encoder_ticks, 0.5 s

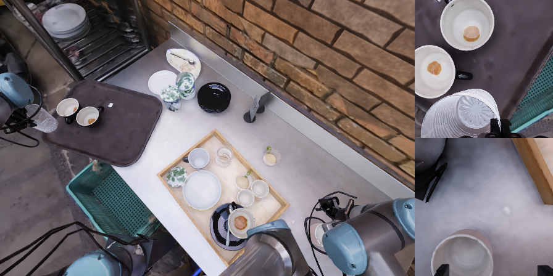R joints 29 -128 149 -111 -92 7, 204 -377 91, -4 -2 -100, 93 37 -4, 87. L joints 122 -81 106 -121 -91 -80, 398 659 160, 10 3 -99, -92 -37 -10, 4. Camera 165 3 766, 39 5 -92, 13 -99 0
2382,588,3745,790,998,2133,87,3440,1130,3258,666,1008,1141,4

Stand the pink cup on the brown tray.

2374,587,3745,791,998,2128,87,3440,1130,3258,666,1008,1141,0
